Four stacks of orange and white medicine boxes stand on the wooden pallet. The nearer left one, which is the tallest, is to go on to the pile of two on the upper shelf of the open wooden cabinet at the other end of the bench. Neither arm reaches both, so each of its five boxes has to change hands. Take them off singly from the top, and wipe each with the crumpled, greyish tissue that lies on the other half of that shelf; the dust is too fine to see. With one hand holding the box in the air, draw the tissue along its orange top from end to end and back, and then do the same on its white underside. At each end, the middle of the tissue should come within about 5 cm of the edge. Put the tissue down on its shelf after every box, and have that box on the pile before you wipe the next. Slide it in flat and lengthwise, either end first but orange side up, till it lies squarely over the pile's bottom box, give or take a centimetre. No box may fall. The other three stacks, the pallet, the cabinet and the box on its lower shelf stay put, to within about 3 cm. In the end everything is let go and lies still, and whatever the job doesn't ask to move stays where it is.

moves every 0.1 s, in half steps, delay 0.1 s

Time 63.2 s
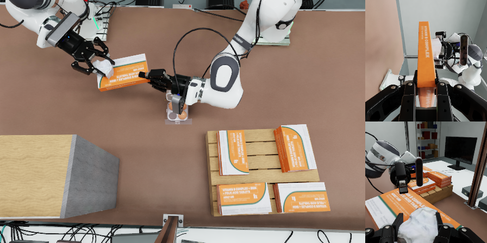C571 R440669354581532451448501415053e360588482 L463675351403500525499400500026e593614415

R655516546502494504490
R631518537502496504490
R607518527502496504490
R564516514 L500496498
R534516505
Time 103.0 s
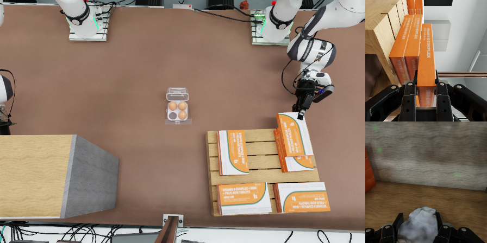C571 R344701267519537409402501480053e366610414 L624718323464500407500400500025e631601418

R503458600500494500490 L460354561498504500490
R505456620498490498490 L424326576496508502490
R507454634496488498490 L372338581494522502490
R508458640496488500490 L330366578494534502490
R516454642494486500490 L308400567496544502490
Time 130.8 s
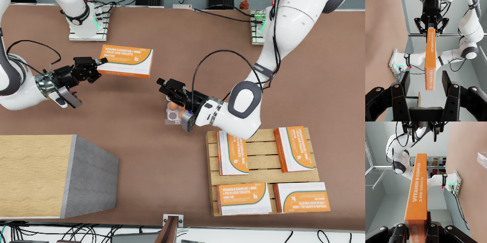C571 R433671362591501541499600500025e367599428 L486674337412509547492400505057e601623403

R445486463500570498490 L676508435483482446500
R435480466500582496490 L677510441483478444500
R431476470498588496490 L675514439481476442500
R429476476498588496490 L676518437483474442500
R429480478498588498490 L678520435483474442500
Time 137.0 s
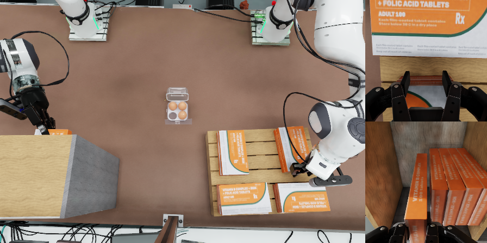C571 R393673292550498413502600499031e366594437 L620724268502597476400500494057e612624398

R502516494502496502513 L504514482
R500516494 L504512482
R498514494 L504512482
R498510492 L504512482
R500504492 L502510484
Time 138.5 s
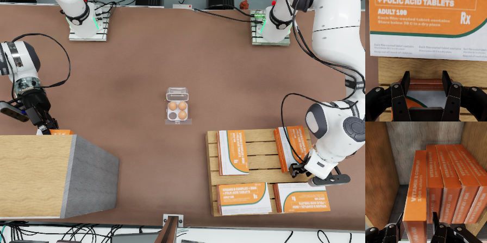C571 R395676293552500415502600501044e366595436 L620726269502596473400500492057e612623399

R512488582 L493492598
R504486562 L496494582
R499486542496504502500 L500496564
R497488528494504502490 L501496550
R497488520494504502490 L503494542
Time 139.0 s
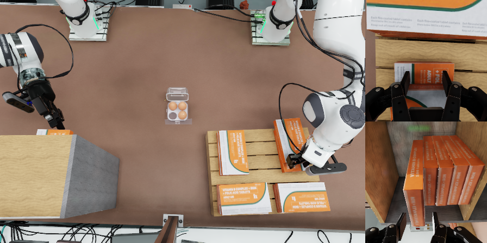C571 R397676301553501415502600503044e366592442 L619726276501596473400499491057e611617404

R496490516494504502490 L501494538
R496488516494504502500 L501492538
R496488516494504502500 L501494536
R496488516496506500500 L503498534
R494488512498506500500 L507506526
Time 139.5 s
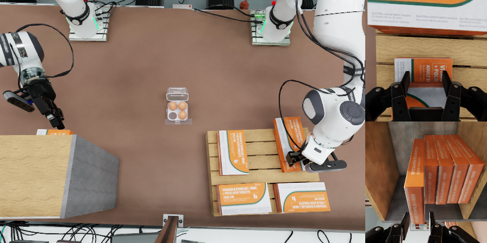C571 R397676303553500415501600501034e366592443 L618724279501596473400499492057e611615406

R498492508 L508510516
R500494504 L506512506
R502500498 L504510498
R502504496500500500470 L502498494
R500506494502500500470 L500488490
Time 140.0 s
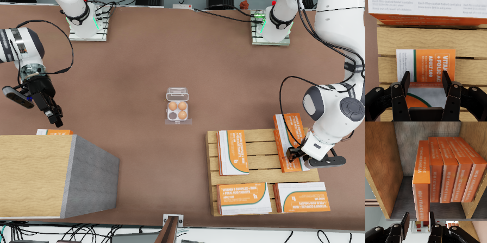C571 R397674304552499414501600500034e365591445 L619725282502597475400500493057e611613408

R500506484502500500471 L500464488
R497506472502500500486 L500442484
R499506452 L502416496496496508500
R498506434 L502398510492492516500
R500510418 L505418540487486530500
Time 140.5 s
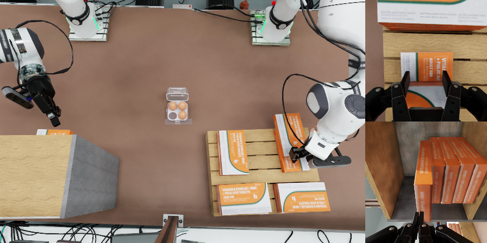C571 R397672302551499414501600499005e366592444 L620716281501596471400499493057e613609411

R502514410 L506446570485480540500
R504518416 L506472588479478549500
R504520424 L506484596477478549500
R503520444 L505484598477478549500
R501518460 L504480596477478547500
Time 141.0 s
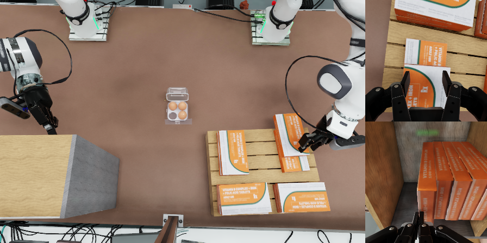C571 R397672293551498414500600498005e367594438 L622711292483590461405475484057e620600421

R501516472 L504474590475478547500
R499514478 L506470586475478545500
R499514480 L508468582473478545500
R502514482 L508466578473476545500
R502512488 L506464576473478547500
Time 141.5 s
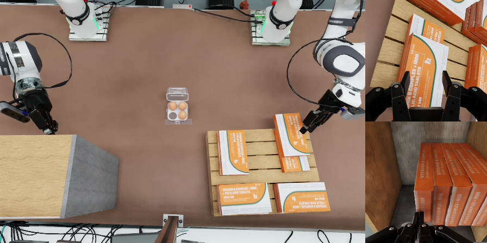C571 R397673289551499414501600500005e367595435 L625711311465574443420444476057e627592436

R502510492 L504460574473480549500
R502504512500498502514 L506456570471480551500
R501498530500498502506 L510452568469478551500
R494494574498498506524 L512450568467476549500
R487492614498498510513 L514450566467476549500
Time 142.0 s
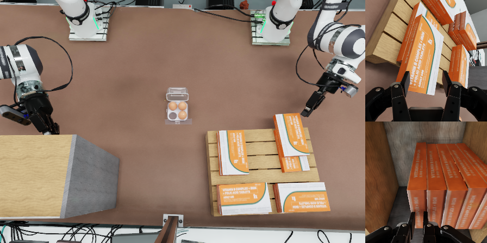C571 R397675288551500414502600501012e367596434 L626710328455554429443422476057e631588447

R459498609493498532528 L515458558467474549500
R432498592487498550516 L517466550465474549500
R411504556484498564518 L521488529465472547500
R403510529482498570508 L524508513467472545500
R404518512482496572515 L528540491469472543500
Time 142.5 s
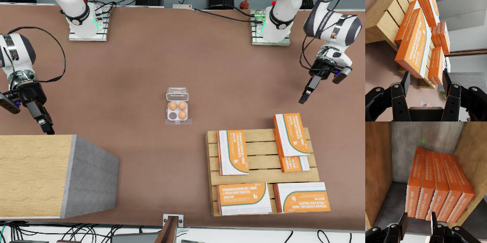C571 R387679298550510414478597498043e365593441 L625709341452530418469406484057e634588450

R406524500482496574508 L533572471471472541500
R408526492482496574514 L537590459477474535500
R410530486484496574508 L537602453481478529500
R410536482484494574515 L535586451487482520500
R407540480484494576509 L531564451488486514500
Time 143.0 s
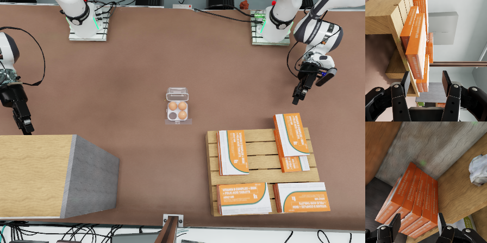C571 R366684296541525413433574490062e363593440 L626721343459505409496400496057e637597426

R405540478484494576515 L527534455490490508500
R405542478486494576508 L527510459490492504500
R405540478486494574515 L525496463490492502500
R405540476486494574508 L525492467492492502500
R419540468488494570512 L523492469492492502500
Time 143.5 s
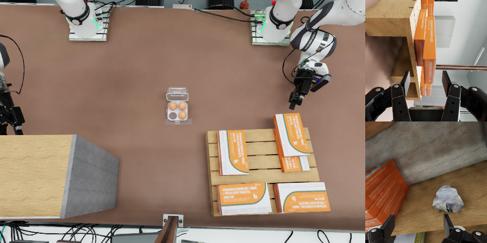C571 R348692292528535411407534484084e362596434 L626726341460503408500400496057e639605415

R433542458488496564505 L523494471492492502500
R461536451489498548500 L519496475494494500500
R483532450491498536500 L514504484
R495522466495500522500 L506506492
R500510482496500514500 L500506498
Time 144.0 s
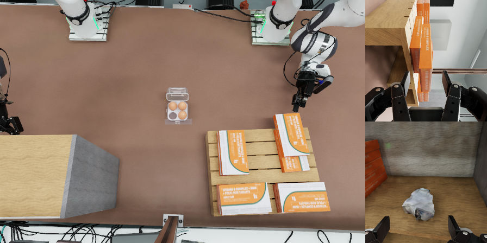C571 R340698285520538410402506481089e363600426 L629724337463500407500400499057e640605414

R498500494496502508500 L498504500
R496494502496502504500
R494492504496502504500
R496494506
R498494506
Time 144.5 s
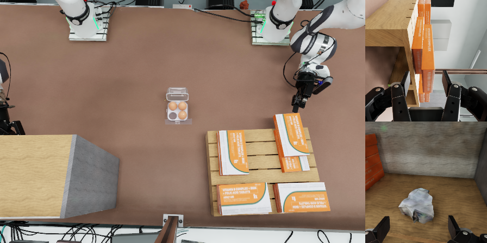C571 R340699283519538410402502481089e363602424 L629725337463500407500400500057e640606413

R500496506
R502496508
R502496508
R502498508
R502496508
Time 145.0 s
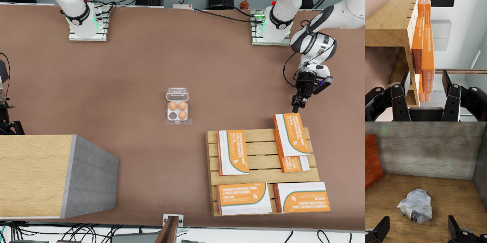C571 R340699283518538409402501481089e363602424 L629725337463500407500400500057e640606413

R502496506
R502494506
R502494504
R502496502
hold
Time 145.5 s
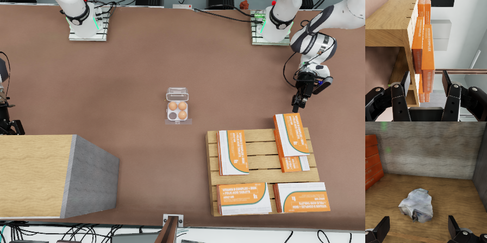C571 R340699283518538409402501481089e363601425 L629725337463500407500400500057e640606413

hold
hold
hold
hold
hold
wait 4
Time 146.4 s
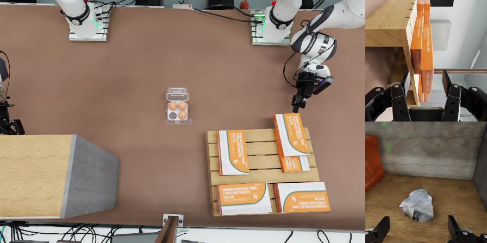C571 R340698284518537409402501481089e364602424 L629725337463500407500400500057e640606413

hold
R503504480 L494502490
R509506464 L489500476
R516510430 L477500451
R519518399 L466500425
R517524394 L464500423
R515530398 L468502429
R508530426 L483504452502500506500
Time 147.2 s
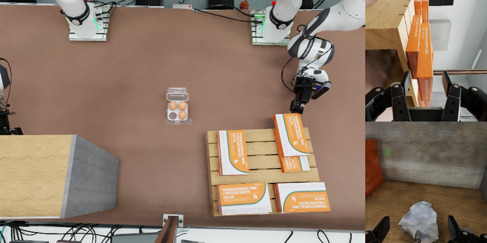C571 R344697274519536409402499480089e365605420 L625724329463500407498400501057e637606413

R501524452 L493508472502500506500
R495516472 L500510484502500506500
R494508482 L502514490502500506500
R494504486 L502514490502500506500
R496506488 L502514490502500506500
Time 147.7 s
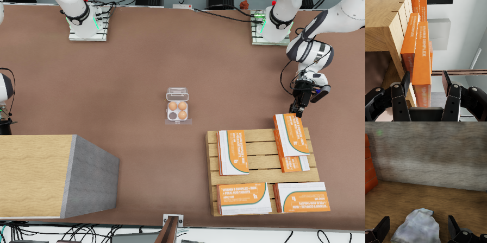C571 R345700267518537409402500480089e366610414 L623723325463500407498400501057e636606413

R498508492502500498460 L502514490502500506460
R498510496500498498460 L504514492502500504460
R498508498500498500460 L504514494502498502460
R498502500500498500460 L504512496502498500460
R500498502500498500460 L504506498500500500473
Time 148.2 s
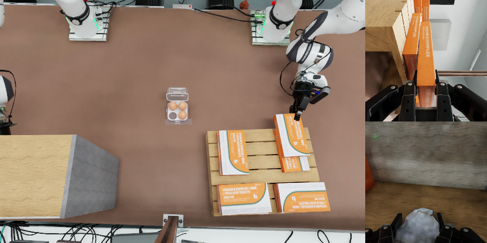C571 R344701266518537409402501482054e366611413 L623724324463500407500400500026e636607412

R502500504500498500460 L502504500500500500474
R504500502500498500460 L502502500500500500474
R504500502500498500460
R504500502
R504498502
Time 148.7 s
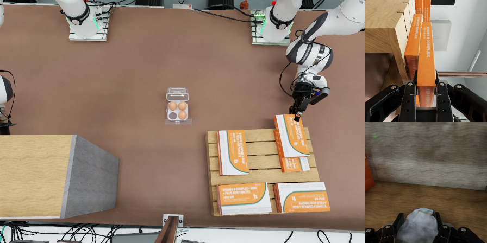C571 R344701266518537409402501481052e366611413 L623725324463500407501400500026e636607412

R504498502
hold
R502490508 L500486508
R500482514 L500470512
R501470540500498500490 L499428526
R500460566500496500490 L495386540
R501458600498494498490 L471338557
R499458624498492498490 L446302569498504500490
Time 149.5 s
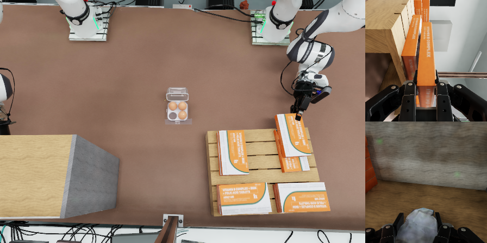C571 R344700269519538410402501479052e365609415 L624721324464501407500400499026e635604417

R500462642498490500490 L396308577496516500490
R500466648496488502490 L352328578496528500490
R510464650496486502490 L320374571496538500490
R518462650496484502490 L308412561496546500490
R548450641496480502490 L303438549496550502490
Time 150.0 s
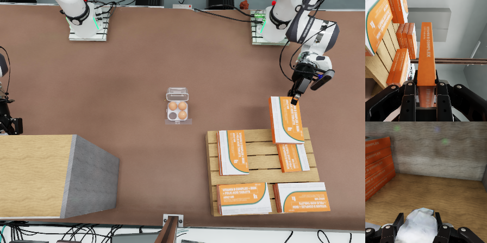C571 R344696289526539411404503473052e363598430 L604696332453501412500400499026e629589445

R573440632494476500490 L305454541498552502490
R601428617492472500490 L307458533498554500490
R619424607492468500490 L307456527498554500490
R629422601494468500490 L307458523498554498490
R631422597496468498490 L306464521498554498490
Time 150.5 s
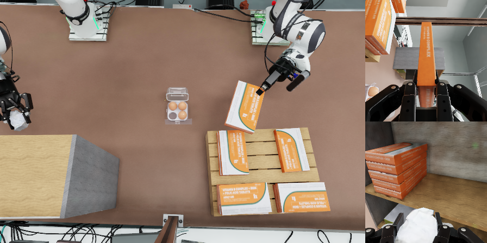C571 R361687310542538418411502455052e361590451 L565688339425499433501400499026e624588448

R628422595496468498490 L306470521498554498490
R624422595496470498490 L306474519498554498490
R622424595496470498490 L306478517500554498490
R622424595496470496490 L304478515500554498490
R620424595496470496490 L304478513500554498490
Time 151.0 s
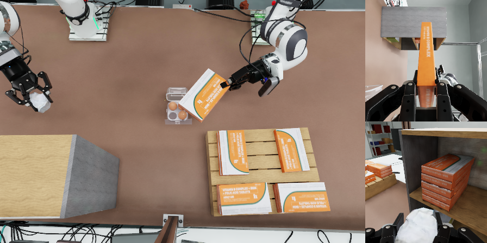C571 R384676323558537427421502438052e361587466 L533683344409499458501400500026e619590442

R620426593496470496490 L304476513498554498490
R618426593496470496490 L304478513498554498490
R618426591496470496490 L306478513498554500490
R616426591496470496490 L304478513498552500490
R616428589496470496490 L304478511498552498490
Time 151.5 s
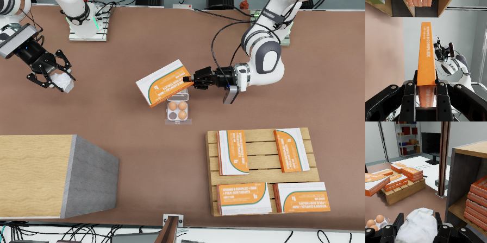C571 R410664339574536443438502421052e360587480 L495678348400499494501400498026e609599427

R606452581496474496490 L314478509496550498490
R598478572496480496490 L322478507496546498490
R573512554496488496490 L362482502496536500490
R555532537498494496490 L394486499496526500490
R537540521496500496490 L436490500496516500490
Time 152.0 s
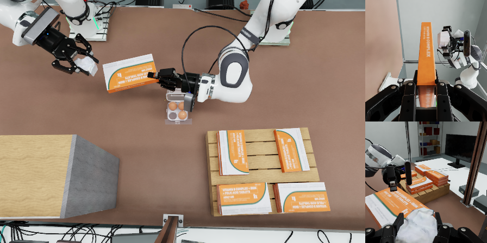C571 R429662351582536455451502413052e359588485 L467676351402499520501400498026e599610415

R526546507494502496490 L464488501496510498490
R518542498494504496490 L482486504496508498490
R516538492494504498490 L488482510496506498490
R510522490494506498490 L490482512496506498490
R506508488494506498490 L490482512496506498490
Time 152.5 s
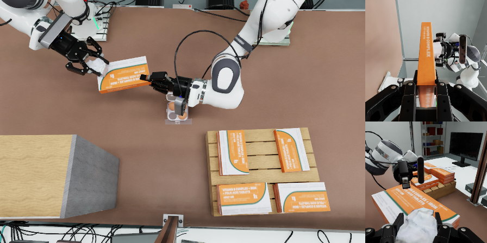C571 R433669353582535456452503412052e360588483 L464677349402499522501400498026e596615412

R502502490496506498490 L490478512496506500490
R500500490496504498490 L490480510
R500500490496504498490 L492482508
R500500490496504498490 L494484506
R500502490 L496486504
